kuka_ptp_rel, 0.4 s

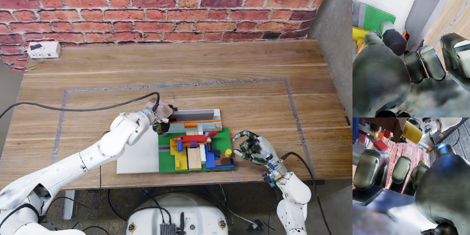R joints -73 -20 7 -80 43 39 56, 391 -203 193, -1 87 49, -100 -1 0, 29, tips 41 -141 240, 43 -180 240, 32 -140 150, 53 -143 142, 67 -149 120. L joints 15 51 64 -122 45 24 -45, 525 48 116, 1 -3 -100, 94 -35 2, 63, tips -13 131 242, -12 206 239, 4 149 142, 22 154 132, 41 162 118. Camera 0 22 1123, 48 -2 -88, -5 -100 0

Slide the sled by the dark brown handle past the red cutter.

R: GRIP(30.7)
L: PTP_REL {A1 -1.38, A2 0.45, A3 -1.32, A4 -2.08, A5 -1.14, A6 0.45, A7 -2.69}
L: GRIP(65.8)
